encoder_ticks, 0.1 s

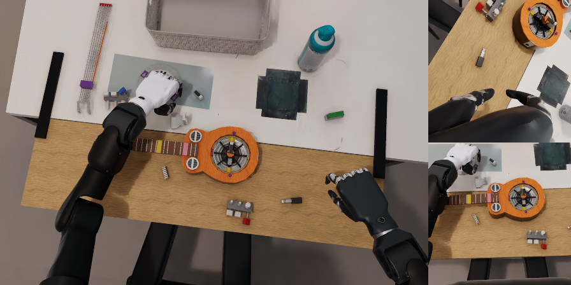R joints -26 -78 32 -17 -14 -1 10, 409 -289 160, 15 39 -91, 81 48 34, 16, tips -16 98 166, -15 140 177, -33 104 137, -39 104 115, -53 104 115. L joints -52 16 -21 30 52 2 -36, 597 109 68, -11 -49 -87, 92 -38 10, 23, tips 42 109 147, 41 160 145, 50 116 106, 63 116 91, 86 113 82. Camera 297 -33 1038, 20 3 -98, 14 -99 0
1748,1160,2412,1849,1888,2038,2161,16,-16,98,166,-15,140,177,-33,104,137,-39,104,115,-53,104,115,1457,2232,1813,2390,2642,2073,1638,23,42,109,147,41,160,145,50,116,106,63,116,91,86,113,82

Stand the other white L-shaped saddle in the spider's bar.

1764,1137,2399,1869,1951,2025,2159,21,-16,98,166,-15,140,177,-33,104,137,-39,104,115,-53,104,115,1411,2197,1805,2504,2648,2049,1689,27,42,110,147,41,159,145,50,116,106,63,116,91,86,113,82
